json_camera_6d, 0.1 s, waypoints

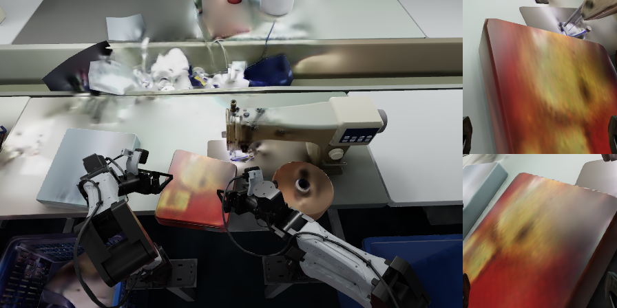R 4 114 823, -63 -29 72, 77 -10 63, 98. L -236 70 847, 60 -16 78, 80 7 -60, 98. Camera 881, 1 -56 -83
{"right": {"position": [0.004, 0.114, 0.823], "rotation": [0.105, -0.952, -0.286, 0.769, -0.105, 0.630], "gripper": 0.098}, "left": {"position": [-0.236, 0.070, 0.847], "rotation": [-0.040, -0.985, -0.166, 0.799, 0.068, -0.598], "gripper": 0.098}}

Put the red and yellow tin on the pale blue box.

{"right": {"position": [0.001, 0.132, 0.846], "rotation": [0.094, -0.958, -0.273, 0.774, -0.102, 0.625], "gripper": 0.098}, "left": {"position": [-0.233, 0.091, 0.872], "rotation": [-0.046, -0.986, -0.159, 0.800, 0.059, -0.598], "gripper": 0.098}}
